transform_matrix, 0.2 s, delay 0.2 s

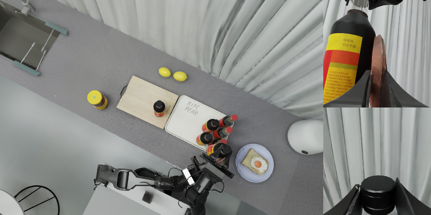R 360 -198 495, 98 -18 3, -18 -98 -1, 30. L 301 -204 364, 72 -45 53, -57 -82 8, 10. Camera 228 19 1418, 19 9 -98, 43 -90 0
right matrix: -0.030 -0.183 0.983 0.360 -0.005 -0.983 -0.184 -0.198 1.000 -0.011 0.029 0.495; gripper: 0.030
left matrix: -0.397 -0.567 0.722 0.301 0.355 -0.820 -0.449 -0.204 0.847 0.078 0.527 0.364; gripper: 0.010

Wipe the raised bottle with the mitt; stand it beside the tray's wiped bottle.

right matrix: -0.035 -0.180 0.983 0.350 0.014 -0.984 -0.180 -0.205 0.999 0.008 0.037 0.496; gripper: 0.000
left matrix: -0.400 -0.621 0.674 0.282 0.439 -0.775 -0.454 -0.216 0.804 0.114 0.583 0.402; gripper: 0.000
